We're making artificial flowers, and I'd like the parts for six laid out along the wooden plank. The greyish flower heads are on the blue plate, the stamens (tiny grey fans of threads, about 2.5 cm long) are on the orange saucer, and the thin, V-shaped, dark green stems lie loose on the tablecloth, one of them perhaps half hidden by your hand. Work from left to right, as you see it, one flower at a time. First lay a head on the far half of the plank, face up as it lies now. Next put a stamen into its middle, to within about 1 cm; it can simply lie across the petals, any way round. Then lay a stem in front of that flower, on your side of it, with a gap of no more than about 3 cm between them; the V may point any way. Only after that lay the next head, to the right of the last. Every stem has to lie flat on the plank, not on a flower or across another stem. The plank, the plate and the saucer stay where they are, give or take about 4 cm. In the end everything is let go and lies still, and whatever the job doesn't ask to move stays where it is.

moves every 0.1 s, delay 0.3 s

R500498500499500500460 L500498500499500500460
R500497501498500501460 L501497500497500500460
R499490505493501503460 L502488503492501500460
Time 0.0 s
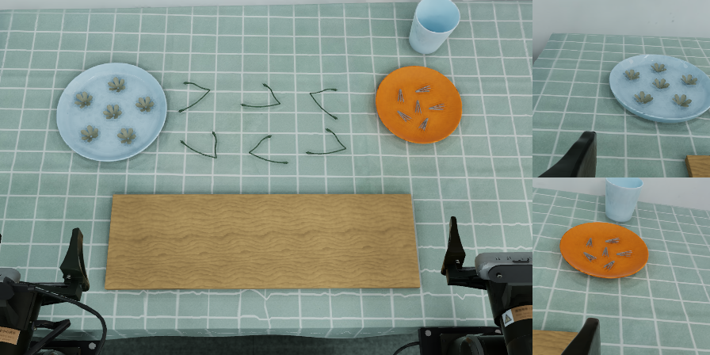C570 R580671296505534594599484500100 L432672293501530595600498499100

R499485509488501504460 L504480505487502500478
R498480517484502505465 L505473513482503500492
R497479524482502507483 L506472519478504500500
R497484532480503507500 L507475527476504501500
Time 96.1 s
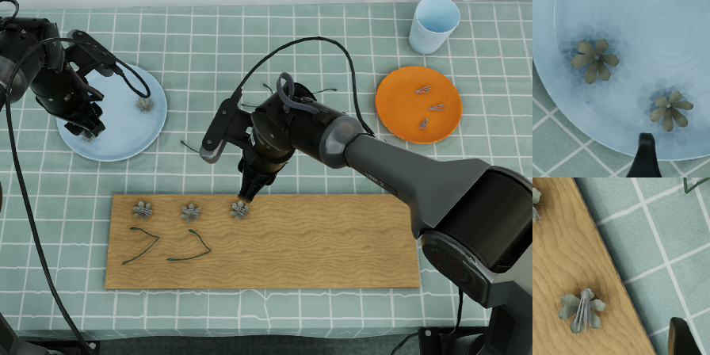C570 R502694325484598510537497593020 L433696342500600501574501433043

R509500501497498496500
R508500500498499497500
R508500500499500497500
R507500500
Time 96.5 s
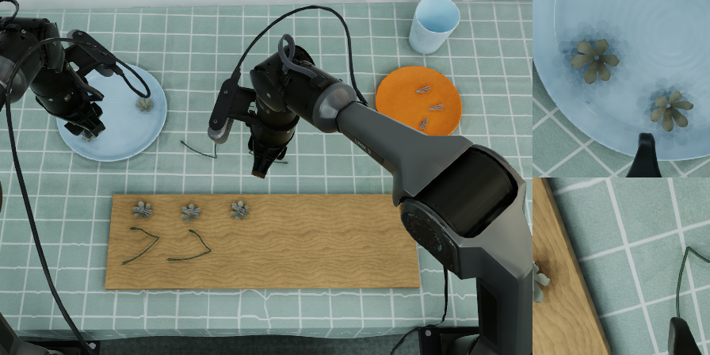C570 R506695331491600503527500596020 L433696342500600501574501433043

R507500500
R506500500
R504500500
R502500500
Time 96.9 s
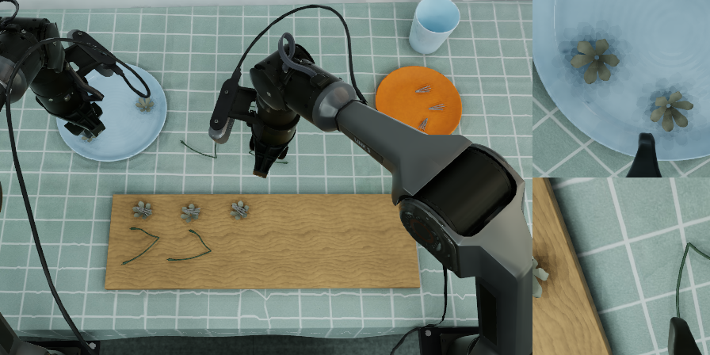C570 R506695331492600502527500596020 L433696342500600501574501433043

hold
hold
hold
R499507500
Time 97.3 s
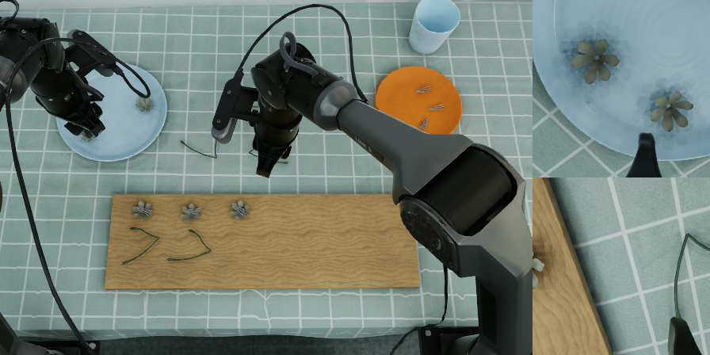C570 R507695331494600502527500596020 L433696342500600501574501433043

R499515501
R498524502
R497531502
R497531502
R497529502
R497522501
R497516501
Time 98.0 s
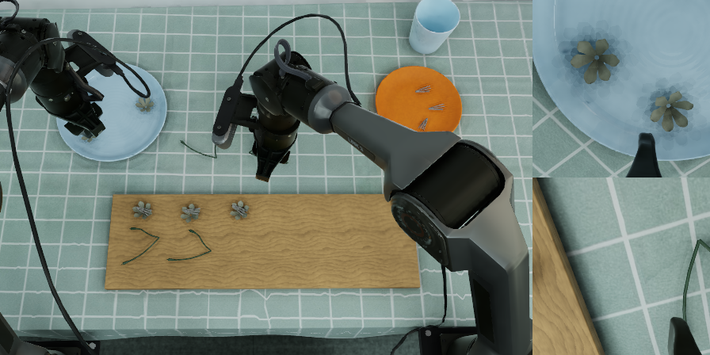C570 R507702331495600501527501596020 L433696342500600501574501433043

R497510500
R497506500
R498504499
R498503499
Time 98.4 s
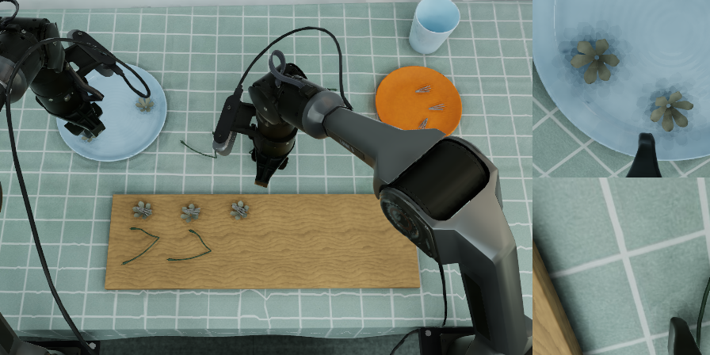C570 R507708332495600501527501596020 L433696342500600501574501433043

R498503499
R498503499
R498502499
R499502499
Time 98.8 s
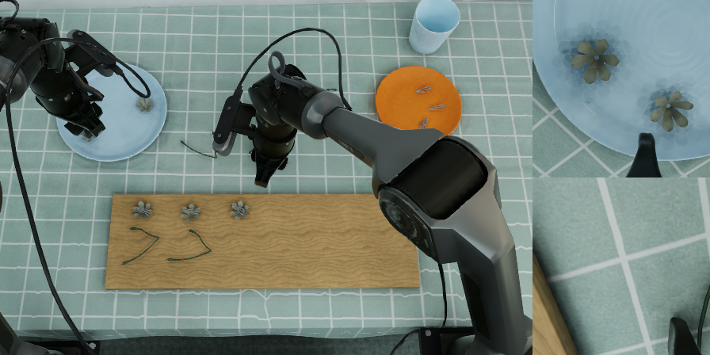C570 R507709332495600501527500596020 L433696342500600501574501433043

R499502499
R499502499500501501479
R499502500500501500479
R500502499500501500492
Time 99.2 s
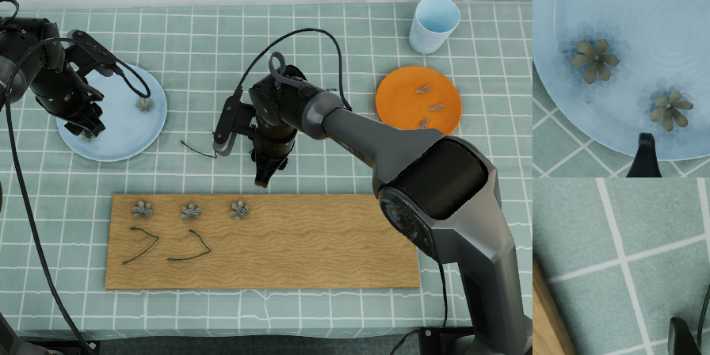C570 R507709332494600501527500596020 L433696342500600501574501433043

R501502499
R501502499
R501501499
R501496498
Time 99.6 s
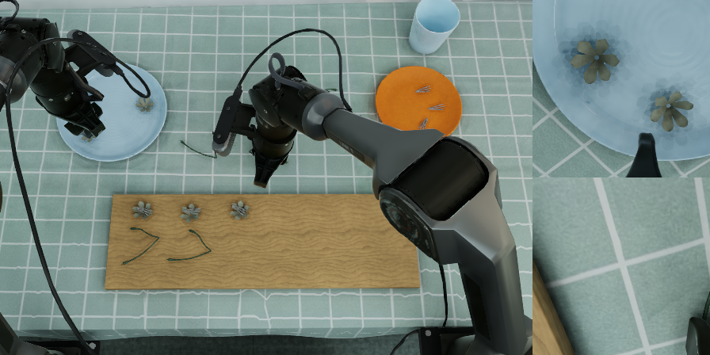C570 R507709332494600502527499596002 L433696342500600501574501433043

R501490498
R503478498
R504467498
R503459498
R502456500
R501465501
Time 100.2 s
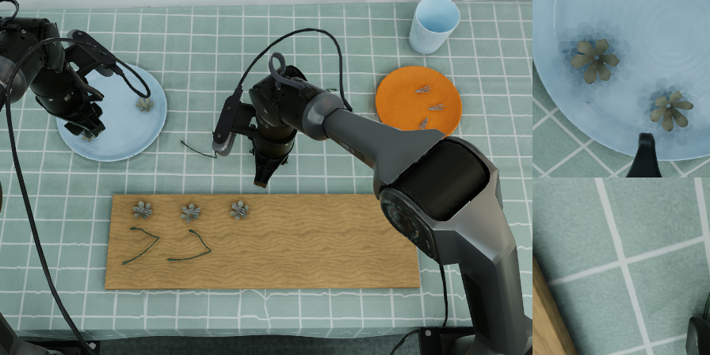C570 R507708332494600502527500596002 L433696342500600501574501433043

R501474502
R501482502
R500485502
R500486503
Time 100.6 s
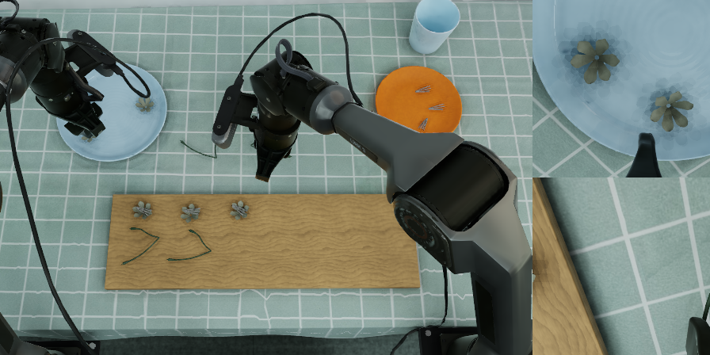C570 R507699331494600501527500596002 L433696342500600501574501433043

R500486503
R500486503
R500486503
R500488503
R501493502
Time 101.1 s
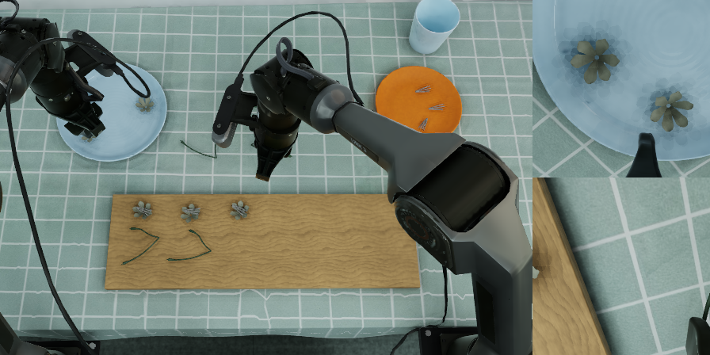C570 R508698331495600501527501596002 L433696342500600501574501433043

R501497501
hold
hold
hold
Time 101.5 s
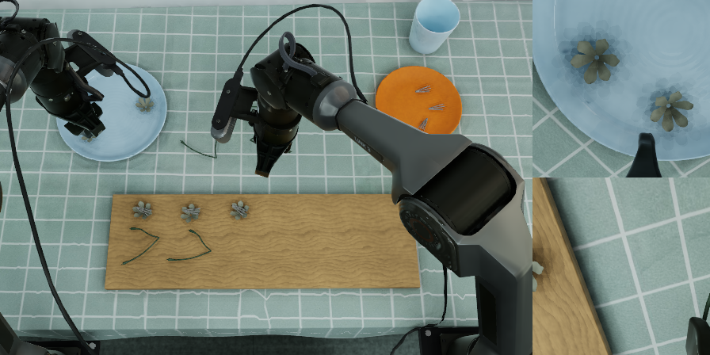C570 R507695331494600502527500596002 L433696342500600501574501433043

R499500496 L500506500
R498501493500501500498 L500513500
R492501475499505500498 L499521500
R486503459499508500498 L499527501
R478504441499511500498 L499527502
R473504433500514501498 L499525502
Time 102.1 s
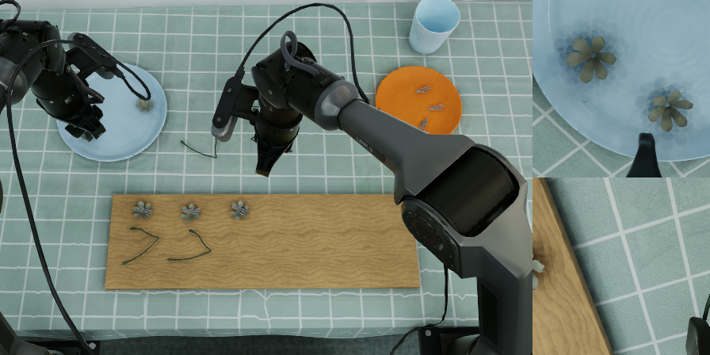C570 R508694330494600502529500596002 L433698341500600500574500433043

R472509431501515501498 L499519502
R472514432501516501498 L499514502
R477520446501513501498 L500509503
R482523459501510502498 L500505502
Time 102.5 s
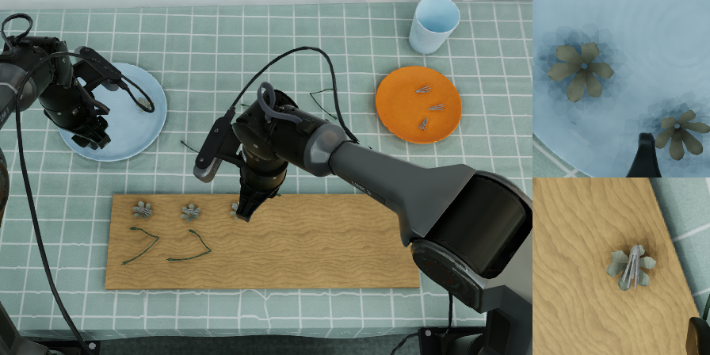C570 R502694311495600501541501591002 L433706341500600499575499433043

R489523478501506502498 L500503502
R494523490500503501498 L500502502
R497521496 L500502502
R500519497 L500502501
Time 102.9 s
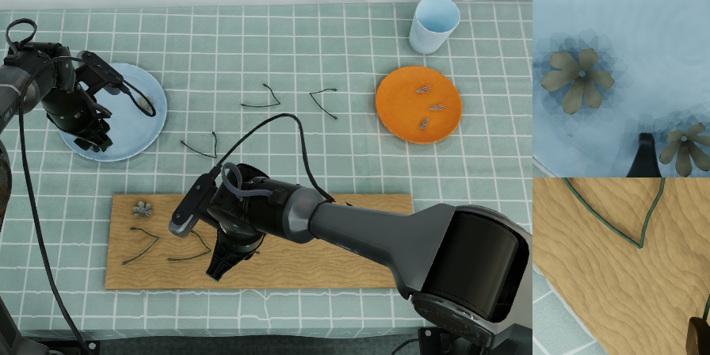C570 R495699293495600503554500584002 L433709341500600500575500433043

R500514497 L500502501
R500511497 L500502501
R500509497
R500508497
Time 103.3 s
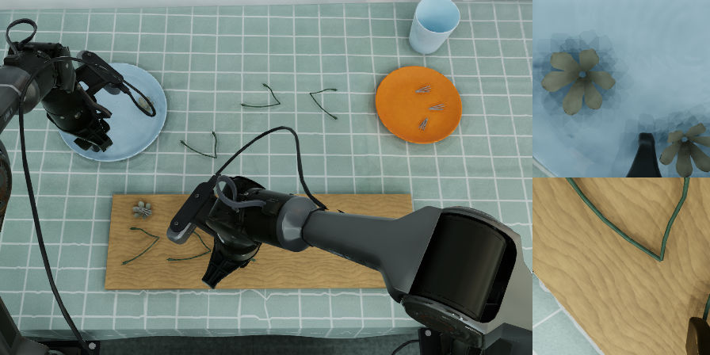C570 R494703292494600503555500583002 L433709341500600500575500433043

R500508497
R501508497
R501507497
R501505498
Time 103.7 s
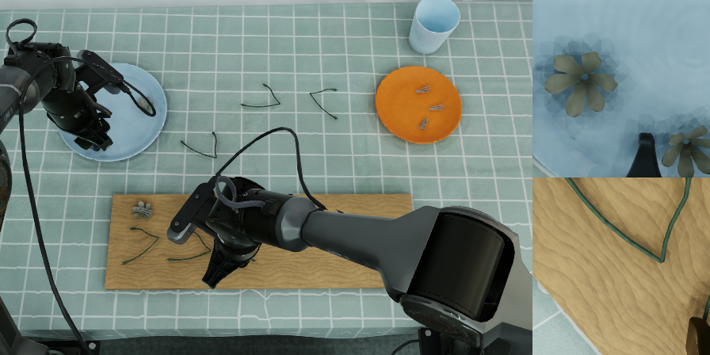C570 R494704292494600503555500583002 L433709342500600501575500433043

R500502499
hold
hold
hold
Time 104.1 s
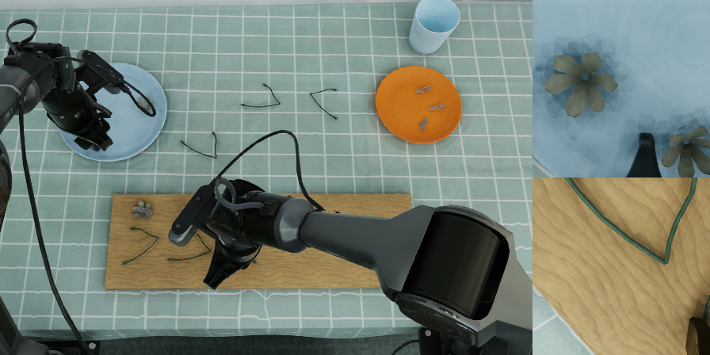C570 R494705292495600503555500583002 L433709342500600501575500433043

R500499500500500500514 L500501500500499500479
R500498500500500500511 L500501500500499500479
R501492500500500500507 L500500498500499500489
R502485500 L500500498499500500491
R510477505500505500500 L500500498499499500492
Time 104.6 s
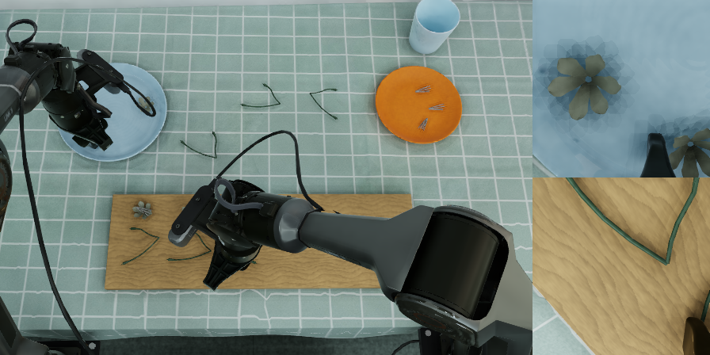C570 R494705292495600503555500583009 L433709342500600502574501433032

R518471510500509500500 L500500498499499500492
R536472523500519500506 L500494498
R553477533499527499506 L500489498
R564486540498534499500 L504479497500501500490
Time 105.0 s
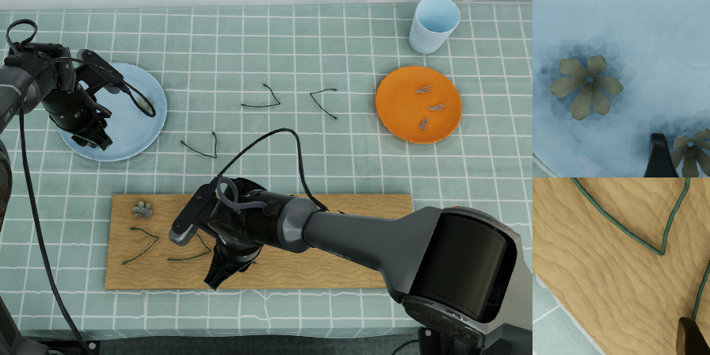C570 R495703292495600503555500583012 L433709342500600502574501433031

R568492543498536499500 L508470495500502500490
R569495543498537499500 L526463490501508499490
R568496543499537499500 L544462485502513499490
R567495543500537500500 L563470478502519499490
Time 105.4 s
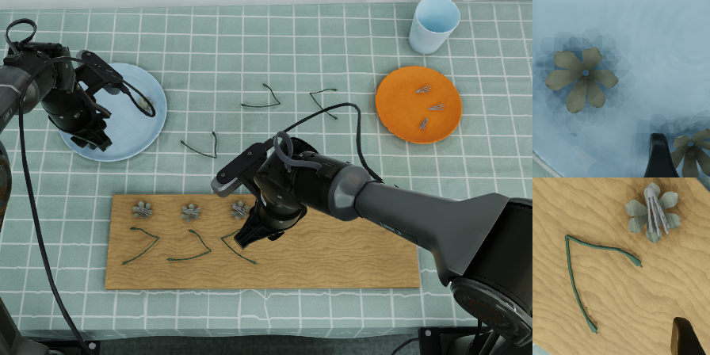C570 R511696304496600504578501563017 L433708341500600500574500433030

R568495543500537500500 L573479471502521499490
R568495544501537500500 L578486468501522499490
R568495544501537500500 L579489467501522499490
R568496545501536500500 L579489468502523498490
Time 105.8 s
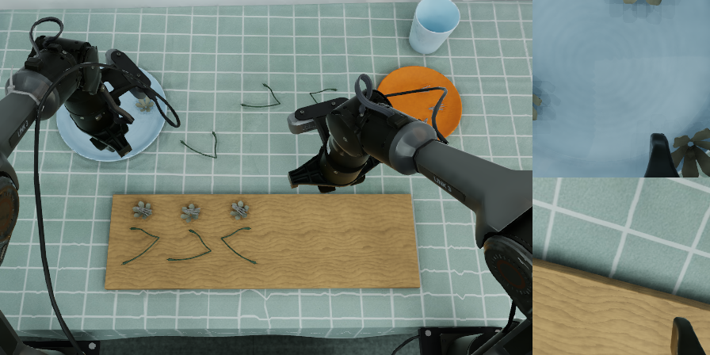C570 R533696320499600504597500525017 L447699336499600500563501422030

R569497544500536499500 L579489467502523498490
R563497540500533499500 L580489468502522498490
R556497535500530499500 L581489469501522498490
R539497523500521499500 L579496469501521498490
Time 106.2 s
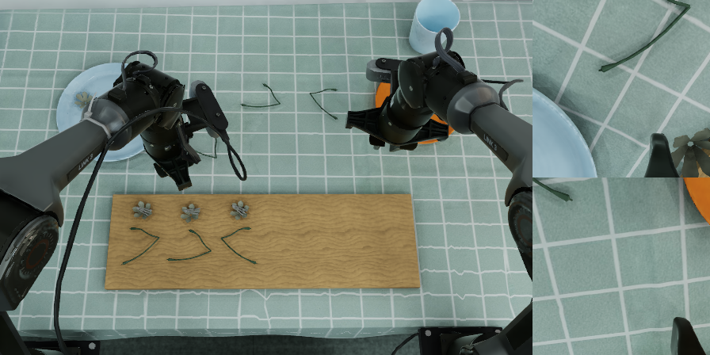C570 R552695334499600506599501488017 L469699326499600500543500410030

R525497513499513499500 L577501469501521498490
R513497505499506499500 L563506475501517498490
R507497502 L549509481500513498490
R505497500 L529509490500508498490
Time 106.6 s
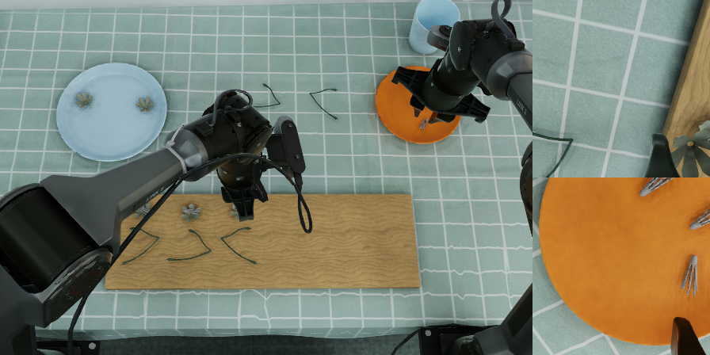C570 R570696348502600507588502453017 L499699315499600501514501401030

R505498500 L517507496501504498490
R505498500 L511503500501502497490
R504498500 L509499502501501496490
R503498500 L509496502502501496490
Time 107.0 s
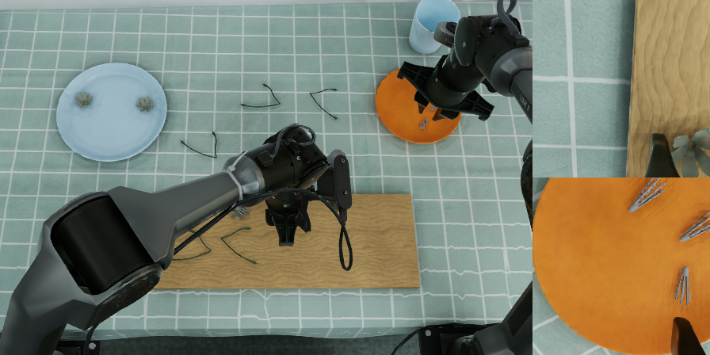C570 R572695349502600507587501451017 L512706309498600500501500400030

R502499500 L508495502502501497490
L508495501501501497490
L507495501501501497490
L507494501501501497490
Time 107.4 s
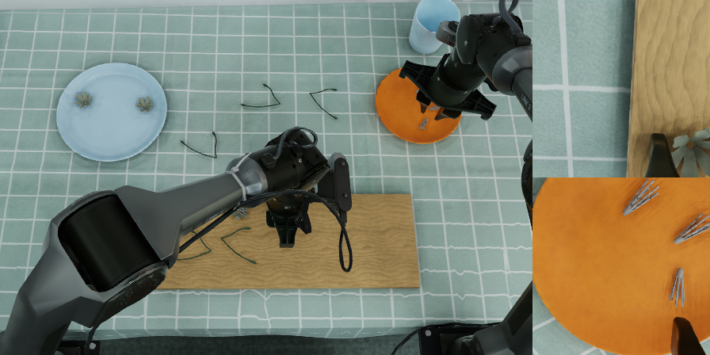C570 R572695349503600506587501450017 L512707309498600500501500400030

L507494501501501497490
L507495501
L506495501
L506495500
L504496500
L502497500
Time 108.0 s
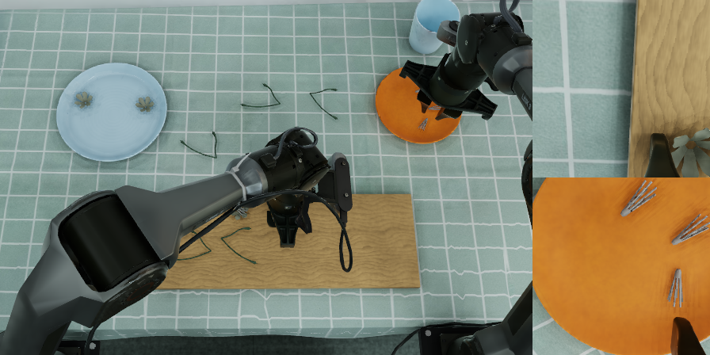C570 R573695349503600506587500450017 L513707309499600500501500400030

L500497501
L500498501
L500498501
hold
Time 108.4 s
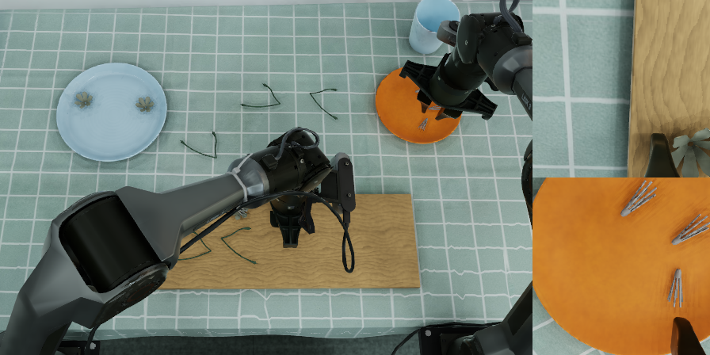C570 R573695349503600506587500450017 L514707309500600500500500400030

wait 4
R500506500 L499499500500500500514
R500513500500498500500 L499498500500500500514
R500521500500497500500 L498493500500500501509
R500527499500495500500 L498488500
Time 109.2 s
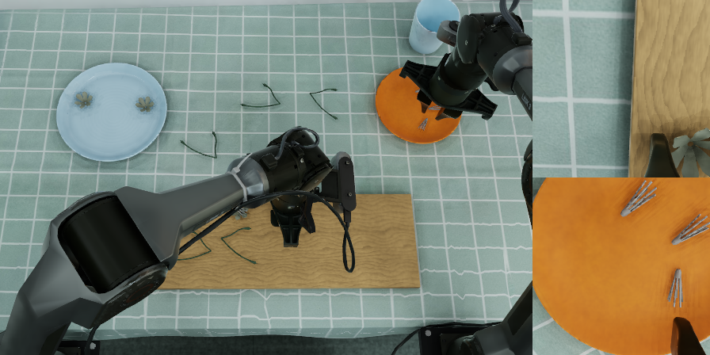C570 R573695349503600506587500450018 L514706309501600501500501400032

R500528500500496500500 L490481507500498500500
R501526501501497501500 L480478513500497500500
R501520501 L462480528500494500500
R501515501 L445486540499491501500
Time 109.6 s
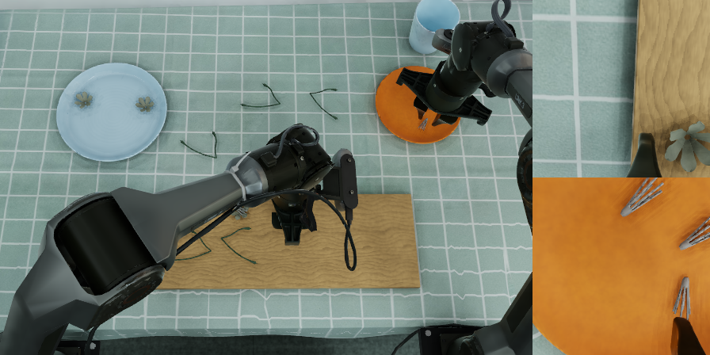C570 R573701349503600505587500451018 L515704309502600501500501400043

R499509501 L433495548499489501500
R499505500 L428500551498488500500
R499503500 L428503551499488500500
R498503499 L429503551499488499500
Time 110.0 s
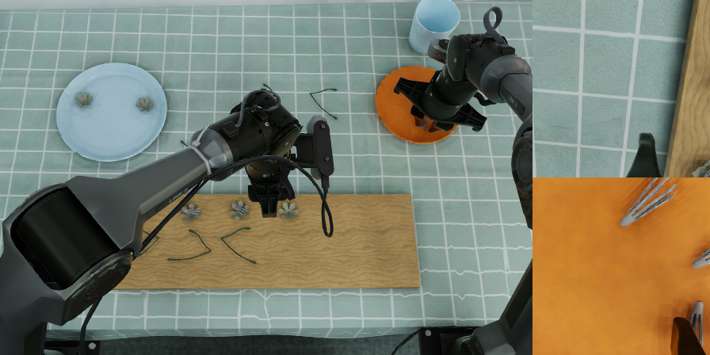C570 R573707349503600505588500453018 L503696320504600504507503400043

R498503499 L431503552499489499500
R498503499 L432503553499489498500
R499502500 L438504548499490498500
L444505540498491499500
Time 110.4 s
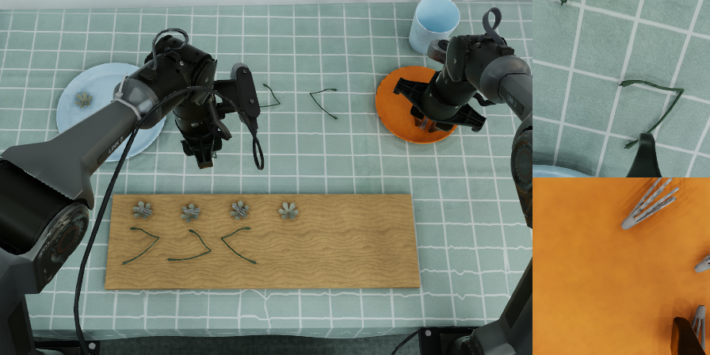C570 R573707349503600505588500453018 L482695335504600503520502402043

L462506525497494499500
L477506513497496500500
L491506503497499500500
L497506498497500500500
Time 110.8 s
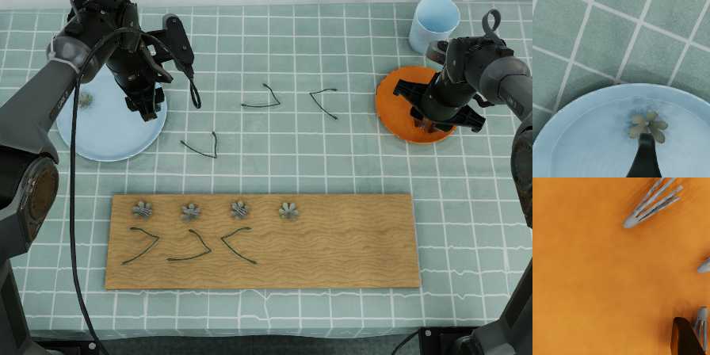C570 R573708349503600506589500454018 L458695354507600507534504406043

L499506497497500500500
L499506497497500500500
L499506497497500500500
L499506496497500500500
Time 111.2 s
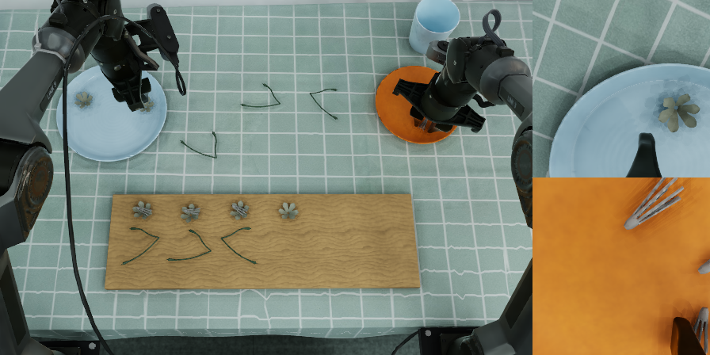C570 R573708349502600506589501454018 L454695357507600507536504407043

L499505497
L499503498
L499502499
hold
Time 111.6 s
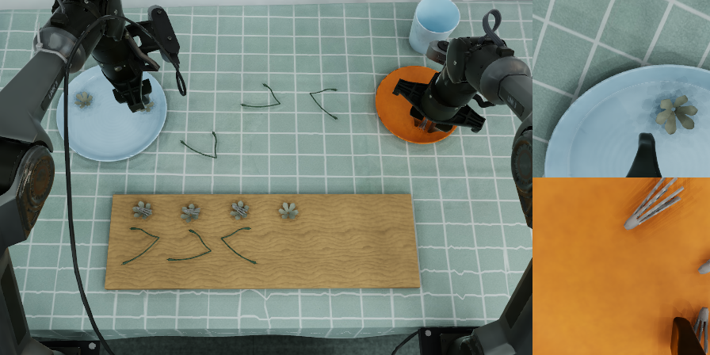C570 R573708349502600506589501454018 L454696356507600505535502406043

hold
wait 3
R499500499500500500482
R499500499500500499482
R500500500500500499495
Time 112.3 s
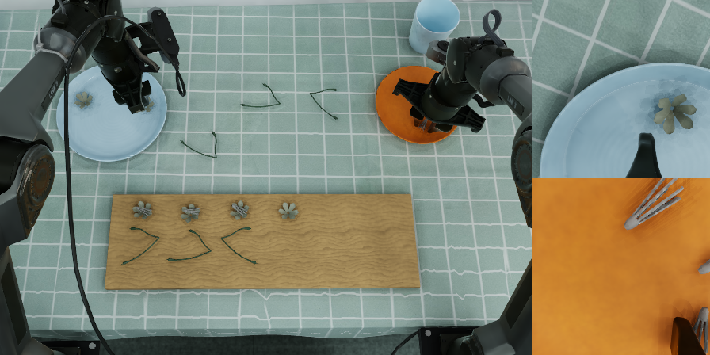C570 R573708349502600506589501454018 L454696356507600504536501407043

hold
hold
hold
R500494500
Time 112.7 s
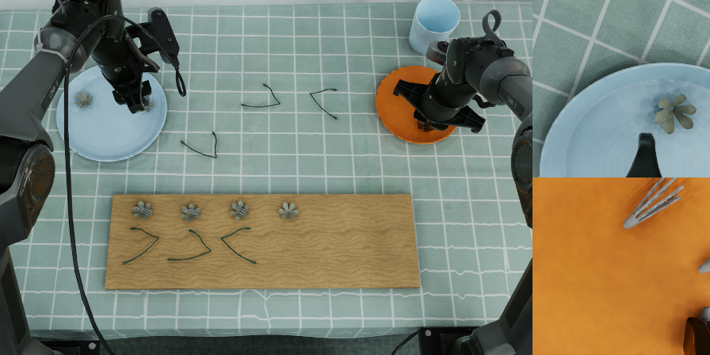C570 R573708349502600506589501454005 L454696356507600504536501407043

R500489499
R496479496500498500496
R492468494500496500496
R474463483500488500496
R459462474500482500496
R441471463500473500496
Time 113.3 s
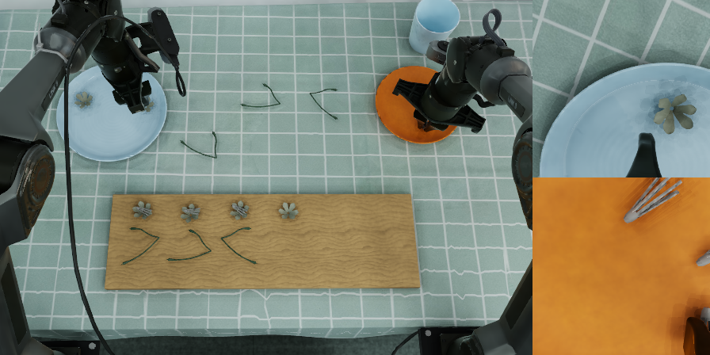C570 R573706348502600505589500454005 L454696356507600504536501407043

R432479456500469500496
R428486453500467500496
R427489453500466501496
R426490454501466501496
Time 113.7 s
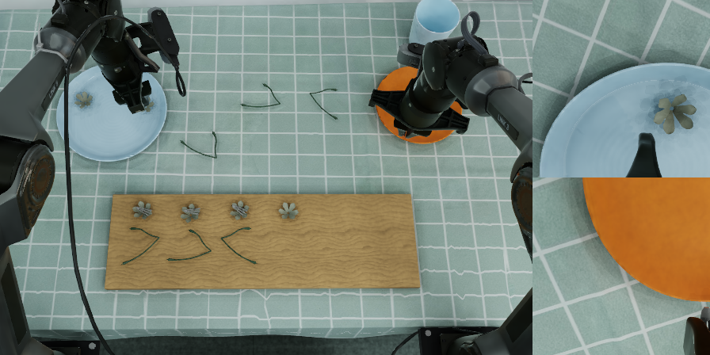C570 R558697339501600505596500473005 L454696356507600504536501407043

R426490455502466501496
R433490459502470501496
R440490463502473502496
R459489477502482502496
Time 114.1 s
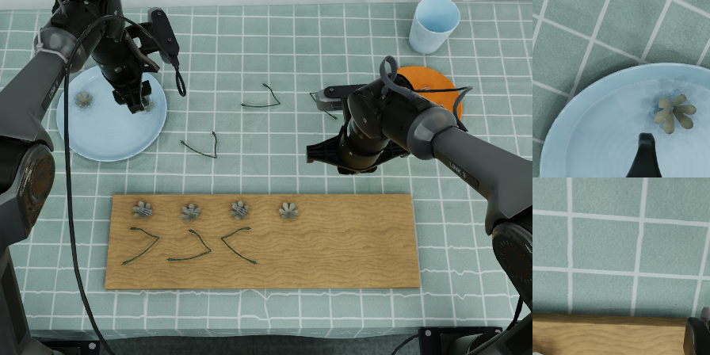C570 R534695322500600505599499513005 L454696356507600504536501407043

R474490488501488501496
R488493496500494501496
R495495499
R497496501
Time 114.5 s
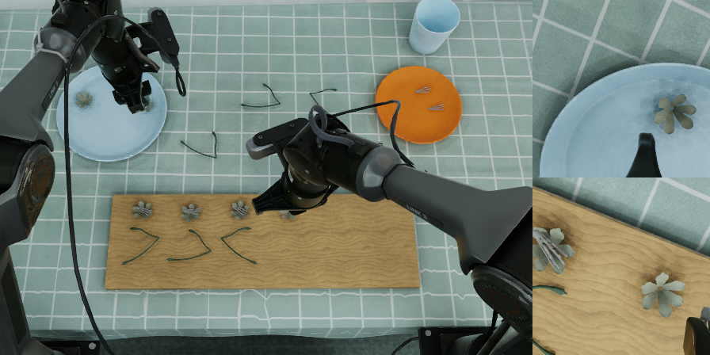C570 R517694309498600506592500539005 L454696356507600504536501407043

R498495501
R498495501
R497495501
R498496501
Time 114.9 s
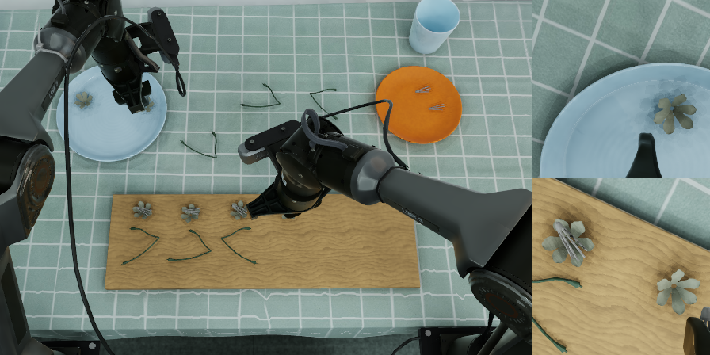C570 R515693308497600506590500543005 L454696356507600504536501407043

R499497500
hold
hold
hold
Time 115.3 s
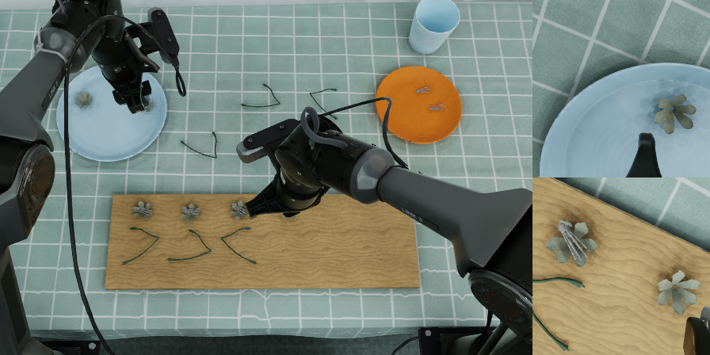C570 R514693308497600506590500543005 L454696356507600504536501407043

hold
R500504501
R500510501
R500517501
R501525501
R501526501
R501522501
R501516501
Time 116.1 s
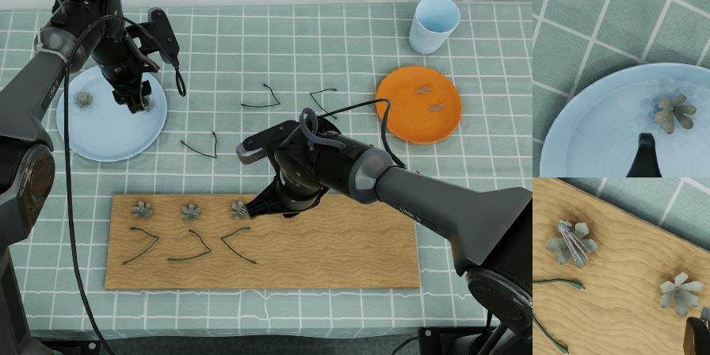C570 R514695308497600505590501544005 L454696356507600504536501407043

R501512501
R501509501
R502507500
R502506500
